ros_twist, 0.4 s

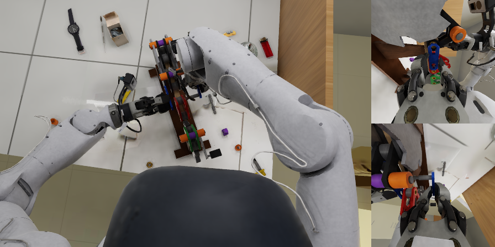R 486 12 176, 3 0 -100, 41 -91 1, 6. L 433 104 160, 42 -91 0, -1 -1 100, 22. Camera 177 14 1030, 21 2 -98, 11 -99 0

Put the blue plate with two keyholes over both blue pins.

right_twist: {linear: {x: -0.005, y: 0.014, z: 0.000}, angular: {x: 0.00, y: 0.00, z: 0.00}}
right_gripper: {position: 0.000}
left_twist: {linear: {x: 0.009, y: -0.015, z: 0.000}, angular: {x: 0.02, y: 0.00, z: -0.02}}
left_gripper: {position: 0.015}
